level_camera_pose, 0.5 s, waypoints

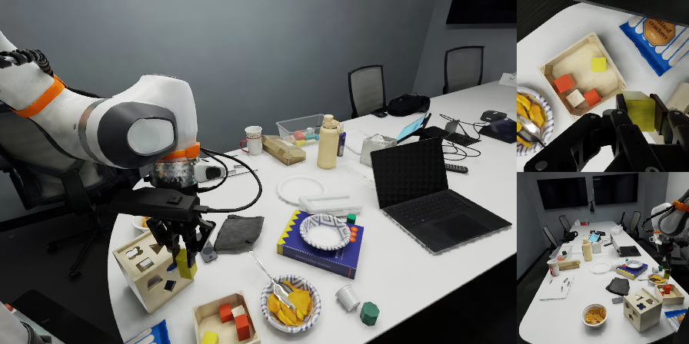R -170 406 345, -6 97 -24, -97 0 22, 28. Camera 649, -3 52 86, 100 5 0
R458602336494597476403500522028

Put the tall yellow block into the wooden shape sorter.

R436599348488597478412500548000
